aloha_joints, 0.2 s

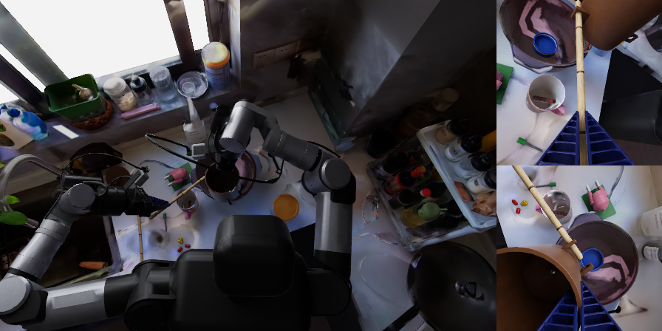R joints -105 -31 57 -75 -100 92 -114, 381 75 300, -4 32 -95, 99 10 -1, 5. L joints 43 92 38 -118 143 61 133, 261 250 246, 15 -76 -63, -66 -56 50, 9. Camera 31 -7 1263, 34 -1 -94, 0 -100 2
[0.757, 1.608, 0.659, -2.055, 2.492, 1.057, 2.323, 0.09, -1.826, -0.535, 0.989, -1.313, -1.737, 1.604, -1.991, 0.05]

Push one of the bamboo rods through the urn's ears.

[0.719, 1.693, 0.602, -2.064, 2.537, 0.976, 2.321, 0.00, -1.826, -0.535, 0.989, -1.313, -1.737, 1.604, -1.991, 0.00]
